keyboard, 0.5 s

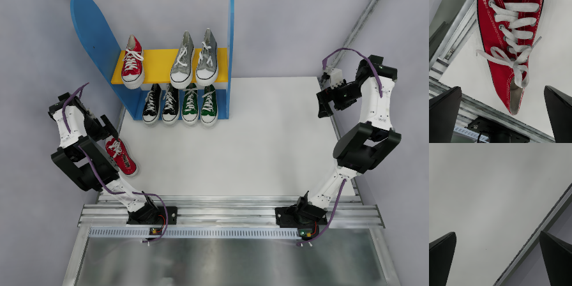R 460 671 506, -23 89 39, 87 1 50, 85. L -481 724 380, -13 99 11, 77 3 64, 85. Camera 859, -2 88 47, 100 3 0

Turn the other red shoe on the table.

L> f1
